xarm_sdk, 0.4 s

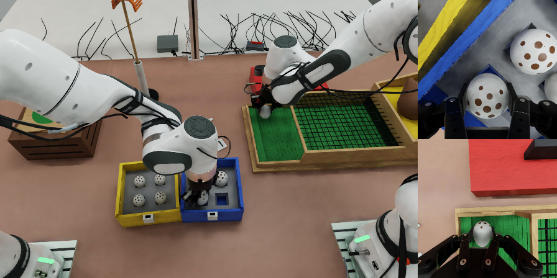R 546 -272 51, 11 -1 -99, -6 -100 0, 49. L 173 11 65, -3 1 -100, 68 -73 -3, 49. Camera -195 7 869, 60 -4 -80, -7 -100 0
right.set_servo_cartesian([546.5, -271.7, 51.1, 179.9, -6.2, -3.6])
right.set_gripper_position(470)
left.set_servo_cartesian([173.2, 11.4, 64.8, -178.4, 0.5, 42.8])
left.set_gripper_position(476)

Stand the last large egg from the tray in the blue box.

right.set_servo_cartesian([546.4, -271.7, 75.3, 179.9, -6.3, -3.7])
right.set_gripper_position(461)
left.set_servo_cartesian([172.0, 9.2, 62.8, -180.1, -0.2, 42.8])
left.set_gripper_position(550)
